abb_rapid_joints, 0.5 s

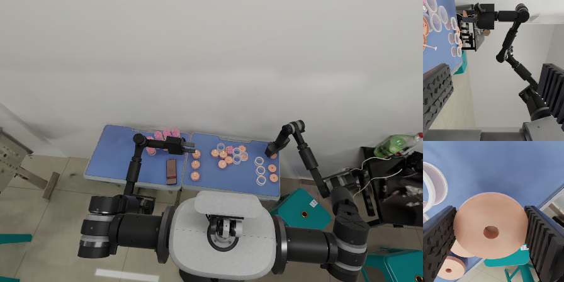R joints -48 68 57 -79 38 105 -11, 560 -313 68, 1 0 -100, 61 -79 0, 49. L joints -103 -88 94 -93 -92 88 -15, 487 171 207, -4 -100 0, -1 0 100, 66. Camera -91 36 1301, 50 3 -87, 8 -100 1
T_ROB_R: MoveAbsJ [-48.1,68.3,56.7,-79.3,38.0,104.9,-11.3], vmax, fine, tool0;
T_ROB_R: g_MoveTo 49.3;
T_ROB_L: MoveAbsJ [-102.5,-88.0,93.8,-92.7,-92.5,87.9,-14.8], vmax, fine, tool0;
T_ROB_L: g_MoveTo 66.0;

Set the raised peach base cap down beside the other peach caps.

T_ROB_R: MoveAbsJ [-51.0,69.5,56.5,-75.5,35.5,100.3,-13.4], vmax, fine, tool0;
T_ROB_R: g_MoveTo 44.1;
T_ROB_L: g_MoveTo 65.9;
